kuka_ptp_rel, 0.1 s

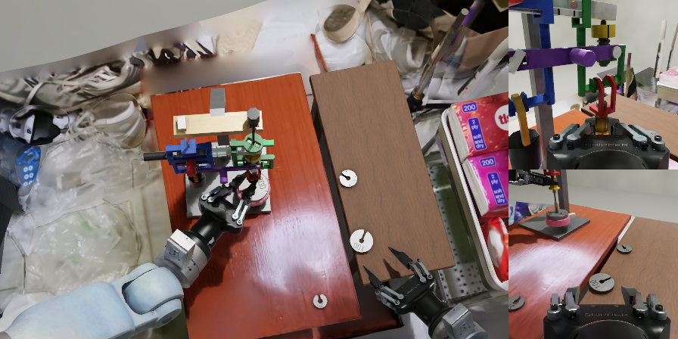R joints -99 55 26 91 19 14 -16, 301 -260 43, 76 41 -50, 48 -88 1, 60. L joints 23 -52 64 -88 -48 -21 -21, 473 -40 138, 70 -66 -26, -68 -73 0, 18. Camera 108 6 1352, 30 -4 -95, -13 -99 0

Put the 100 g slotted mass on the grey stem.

R: PTP_REL {A1 0.58, A2 0.13, A3 -0.20, A4 -0.35, A5 -0.09, A6 -0.24, A7 -0.10}
R: GRIP(59.5)
L: GRIP(0.0)
